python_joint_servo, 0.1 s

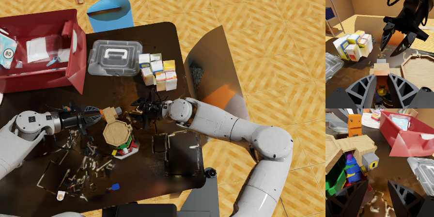R joints -6 -57 -20 -91 64 6 14, 473 98 191, 25 81 -52, 97 -18 19, 34. L joints -41 -11 63 -102 -69 -2 -39, 436 224 244, 40 -75 -52, -89 -45 -3, 23. Camera 69 -40 1194, 38 2 -92, 1 -100 -1
right.servo_j([-0.098, -0.989, -0.347, -1.583, 1.125, 0.101, 0.238])
right.gripper.move(0.034)
left.servo_j([-0.715, -0.184, 1.107, -1.777, -1.208, -0.034, -0.688])
left.gripper.move(0.023)

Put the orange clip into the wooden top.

right.gripper.move(0.033)
left.servo_j([-0.708, -0.187, 1.109, -1.775, -1.208, -0.044, -0.683])
left.gripper.move(0.019)
